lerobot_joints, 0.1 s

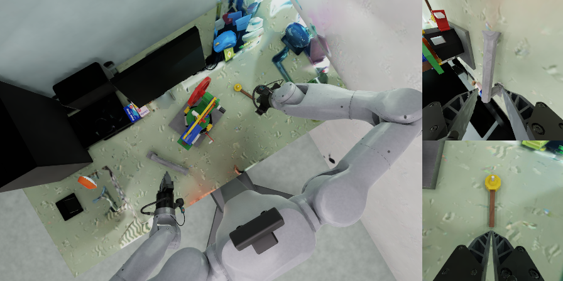R joints -1 -15 -45 -110 88 26 -14, 341 -284 40, 31 15 -94, 43 -90 0, 0. L joints 54 -4 22 -127 59 40 4, 257 216 79, 75 -31 -59, -29 64 -71, 39. Camera 247 5 1154, 4 -2 -100, -50 -87 0
{"right_j1.pos": -1.1, "right_j2.pos": -14.9, "right_j3.pos": -44.5, "right_j4.pos": -110.0, "right_j5.pos": 88.5, "right_j6.pos": 25.5, "right_j7.pos": -13.9, "right_grip.pos": 0, "left_j1.pos": 54.2, "left_j2.pos": -4.2, "left_j3.pos": 21.8, "left_j4.pos": -127.2, "left_j5.pos": 59.1, "left_j6.pos": 40.3, "left_j7.pos": 4.4, "left_grip.pos": 47}

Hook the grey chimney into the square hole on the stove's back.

{"right_j1.pos": -1.1, "right_j2.pos": -14.9, "right_j3.pos": -44.5, "right_j4.pos": -110.0, "right_j5.pos": 88.5, "right_j6.pos": 25.5, "right_j7.pos": -13.9, "right_grip.pos": 0, "left_j1.pos": 54.4, "left_j2.pos": -6.5, "left_j3.pos": 22.2, "left_j4.pos": -126.6, "left_j5.pos": 62.9, "left_j6.pos": 42.1, "left_j7.pos": 1.3, "left_grip.pos": 48}
